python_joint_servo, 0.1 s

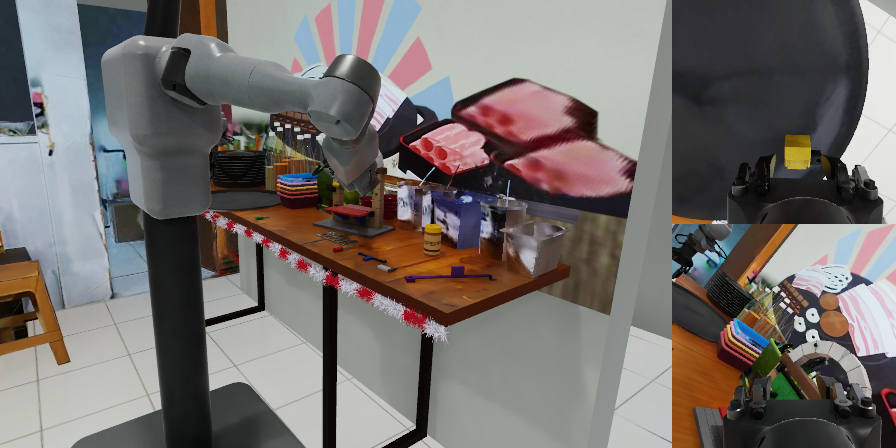R joints 2 20 -66 110 23 24 4, 492 -33 240, 48 87 -7, 67 -32 67, 54. L joints 49 -9 -11 -75 23 18 84, 312 698 70, -13 23 -97, -87 -49 0, 56. Camera -308 -1114 399, 57 78 -25, 81 -58 1
right.servo_j([0.043, 0.349, -1.155, 1.918, 0.400, 0.427, 0.074])
right.gripper.move(0.054)
left.servo_j([0.854, -0.159, -0.198, -1.318, 0.394, 0.317, 1.473])
left.gripper.move(0.056)

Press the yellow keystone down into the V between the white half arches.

right.servo_j([-0.012, 0.340, -1.167, 2.014, 0.541, 0.344, 0.195])
left.servo_j([0.850, -0.150, -0.186, -1.320, 0.382, 0.321, 1.467])
